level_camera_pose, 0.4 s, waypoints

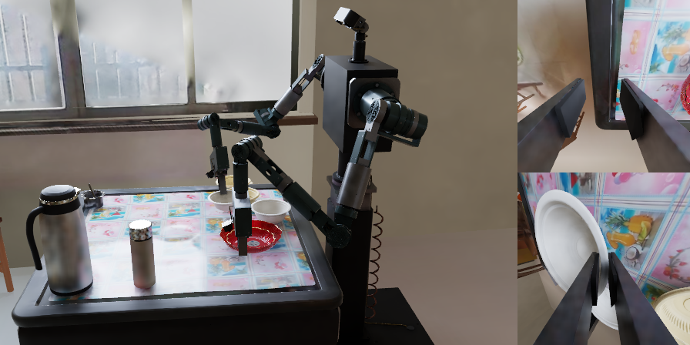R -134 764 1886, 13 85 -50, -22 52 83, 9. L -46 722 1362, 1 100 0, -10 0 100, 35. Camera 889, 0 34 94, 100 0 0
R466691721513585450478552583009 L488680590501600500490500600035

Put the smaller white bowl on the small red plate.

R487693688513585449477552582000 L488680590501600500490500600036
